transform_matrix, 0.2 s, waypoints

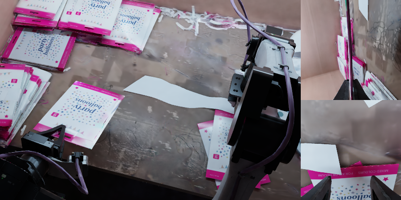R 377 -269 50, -3 0 -100, -4 -100 0, 44. L 140 132 177, 91 -8 -40, -39 5 -92, 4. Camera -78 -127 833, 46 12 -88, 25 -97 0
right matrix: 0.999 -0.040 -0.027 0.377 -0.040 -0.999 -0.002 -0.269 -0.027 0.003 -1.000 0.050; gripper: 0.044
left matrix: -0.095 -0.394 0.914 0.140 -0.995 0.051 -0.081 0.132 -0.015 -0.918 -0.397 0.177; gripper: 0.004

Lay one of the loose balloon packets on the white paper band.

right matrix: 0.958 -0.285 0.036 0.361 -0.284 -0.958 -0.038 -0.293 0.045 0.027 -0.999 0.063; gripper: 0.052
left matrix: -0.095 -0.395 0.914 0.140 -0.995 0.051 -0.081 0.132 -0.014 -0.917 -0.398 0.177; gripper: 0.000
